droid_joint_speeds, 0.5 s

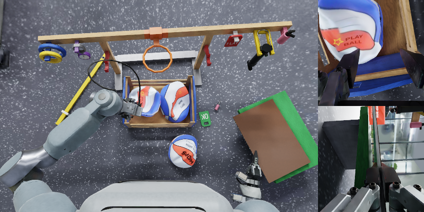R joints -102 70 34 57 -65 10 69, 180 -470 145, 98 -20 -1, 1 0 100, 5. L joints 42 -49 18 -104 35 28 73, 382 120 187, 12 -21 -97, -96 24 -17, 55. Camera 155 -8 1213, 24 1 -97, 0 -100 -1

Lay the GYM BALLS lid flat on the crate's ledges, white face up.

[-0.16, -0.02, 0.06, 0.26, 0.05, -0.03, -0.11, 1.00, -0.05, 0.07, 0.01, -0.10, -0.06, 0.06, 0.05, 0.45]
